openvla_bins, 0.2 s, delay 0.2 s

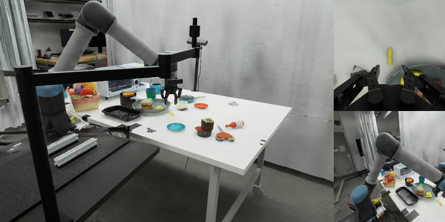R 25 -52 1497, 0 94 33, -96 10 -28, 48. Camera 524, 0 -94 -33

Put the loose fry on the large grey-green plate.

128 136 129 128 128 128 143
